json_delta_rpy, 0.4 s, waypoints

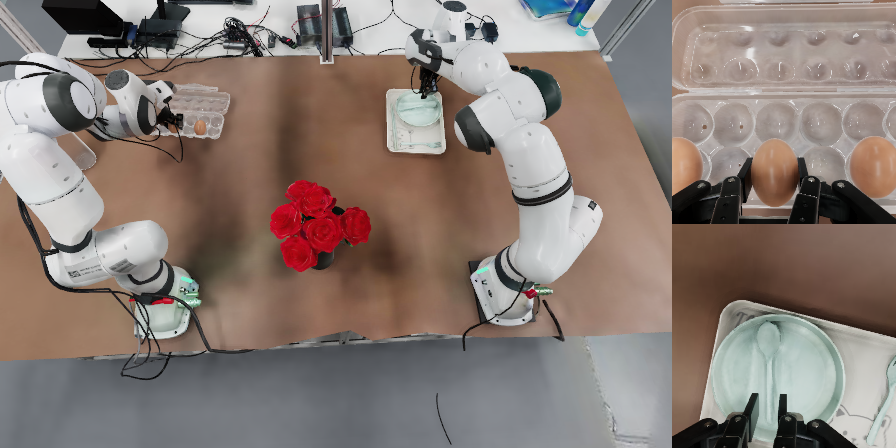R 694 -356 99, 1 2 -100, -99 -15 -2, 23. L 607 576 52, 31 -4 -95, -11 -99 1, 43. Camera -301 24 1160, 40 -3 -91, -4 -100 1

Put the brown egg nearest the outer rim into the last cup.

{"right": {"position": {"x": 5.7, "y": -0.6, "z": -13.6}, "rotation": {"roll": -1.3, "pitch": 1.0, "yaw": 1.0}}, "left": {"position": {"x": 1.3, "y": 0.2, "z": 0.2}, "grip": 0.48}}
